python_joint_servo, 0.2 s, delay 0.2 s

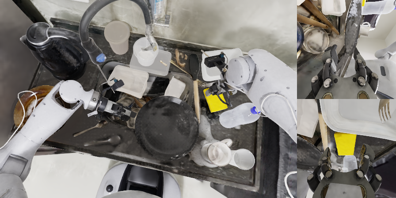R joints 40 -73 -61 -71 49 -1 59, 519 -218 168, 4 2 -100, 44 -90 1, 91. L joints 60 -44 -58 -93 -27 5 -72, 357 115 142, -8 -90 -43, -4 -42 90, 46. Camera 245 19 859, 26 5 -96, 20 -98 0
right.servo_j([0.690, -1.275, -1.068, -1.239, 0.847, -0.012, 1.027])
right.gripper.move(0.091)
left.servo_j([1.052, -0.768, -1.018, -1.629, -0.472, 0.086, -1.262])
left.gripper.move(0.046)

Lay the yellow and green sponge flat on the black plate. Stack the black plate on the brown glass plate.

right.servo_j([0.642, -1.279, -1.075, -1.228, 0.837, -0.010, 0.992])
right.gripper.move(0.090)
left.servo_j([1.037, -0.792, -0.963, -1.632, -0.463, 0.086, -1.215])
left.gripper.move(0.045)
